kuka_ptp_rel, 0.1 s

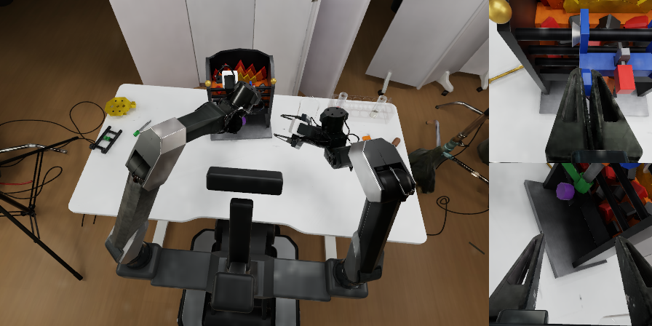R joints 17 114 -50 -42 43 -48, 401 -94 181, 46 84 -28, 80 -26 54, 58. L joints -42 123 -105 24 42 -32, 449 74 240, 86 13 -49, 15 -99 0, 7. Camera -163 -15 902, 50 3 -87, 8 -100 1

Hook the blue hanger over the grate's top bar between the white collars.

R: GRIP(58.4)
L: PTP_REL {A1 0.03, A2 -0.33, A3 1.65, A4 -1.93, A5 -0.16, A6 0.33}
L: GRIP(0.0)
